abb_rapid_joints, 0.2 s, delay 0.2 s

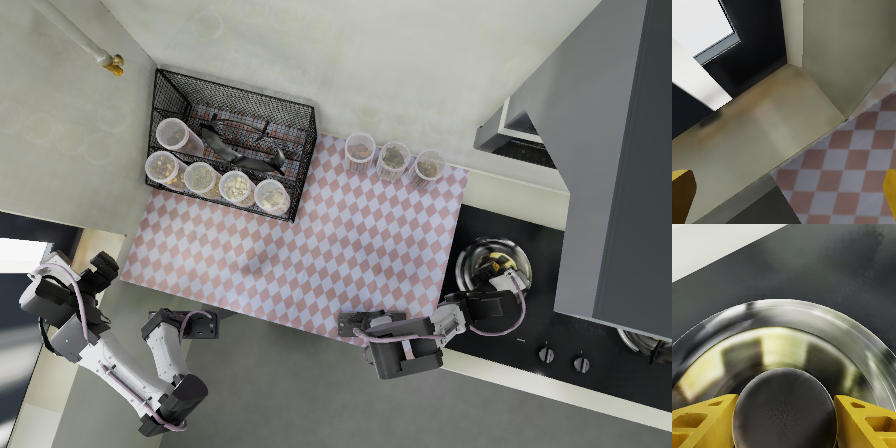R joints -75 86 32 17 -14 -12, 138 -637 54, 44 -68 -58, -83 -55 2, 47. L joints 47 42 51 -55 2 8, 157 441 203, 50 49 -71, 64 -76 -7, 94. Camera 149 -195 1113, 13 2 -99, -1 -100 -2
T_ROB_R: MoveAbsJ [-75.1,85.8,31.6,16.9,-14.1,-12.1], vmax, fine, tool0;
T_ROB_R: g_MoveTo 46.5;
T_ROB_L: MoveAbsJ [47.0,42.2,51.3,-54.8,1.9,7.7], vmax, fine, tool0;
T_ROB_L: g_MoveTo 94.0;

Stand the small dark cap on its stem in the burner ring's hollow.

T_ROB_R: MoveAbsJ [-74.4,87.4,31.0,18.5,-13.0,-11.0], vmax, fine, tool0;
T_ROB_R: g_MoveTo 31.5;
